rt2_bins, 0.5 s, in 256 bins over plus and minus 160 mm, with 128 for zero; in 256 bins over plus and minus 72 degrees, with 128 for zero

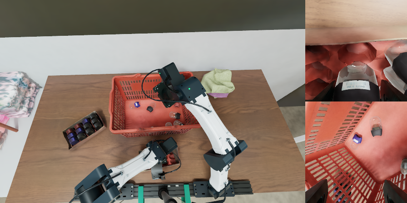R 398 10 299, 41 30 -86, -66 -55 -51, 59. L 150 38 57, 4 0 -100, -13 99 -1, 47. Camera 46 59 916, 46 -2 -89, -3 -100 0

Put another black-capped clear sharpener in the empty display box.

0 136 144 71 108 132 139 87 130 132 197 116 126 145 120
